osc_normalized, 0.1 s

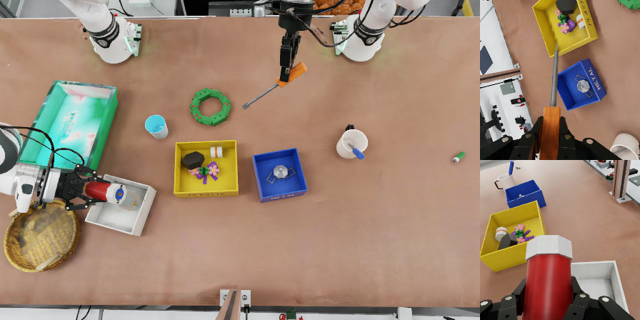R 665 -399 171, 2 80 -60, 97 -16 -18, 53. L 410 140 405, 56 -8 -82, -77 31 -55, 22. Camera 860 33 1039, -32 -1 -95, 0 100 -1

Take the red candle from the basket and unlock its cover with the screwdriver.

[-0.044, 0.083, 0.000, 0.033, 0.000, 0.050, 0.71, 0.000, 0.000, 0.000, 0.000, 0.000, 0.000, 1.00]
